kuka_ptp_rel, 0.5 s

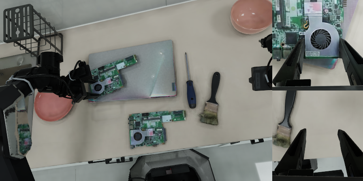R joints 7 88 -63 33 -7 14, 316 -315 158, 37 -5 -93, -14 -99 0, 44. L joints -7 131 -101 39 -32 70, 440 193 60, 9 -56 -83, -98 -18 1, 50. Camera 143 -42 720, 36 12 -93, -15 -97 -18

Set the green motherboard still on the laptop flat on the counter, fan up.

R: GRIP(44.3)
L: PTP_REL {A1 5.71, A2 -8.86, A3 18.03, A4 -2.00, A5 -2.62, A6 12.50}
L: GRIP(9.3)
